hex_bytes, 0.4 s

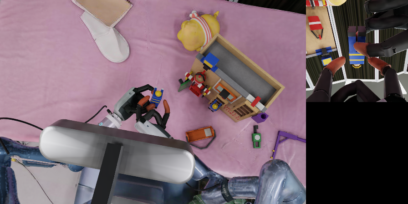R 9 838 162, 23 6 97, -96 -12 24, 43, tips 29 98 122, 23 133 140, 4 69 73, -14 77 67, -32 79 67. L 5 871 166, 91 -41 -10, 23 29 93, 22, tips -18 96 114, -2 117 148, 7 71 81, 25 77 72, 45 80 77. Camera 1111, 0 98 18, 100 0 0

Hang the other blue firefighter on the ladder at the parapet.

8017FD84E80080080093A8008008008008008008008008008008008008008008007FF800805800800800FFF800800800800800800800800800800800800800800800
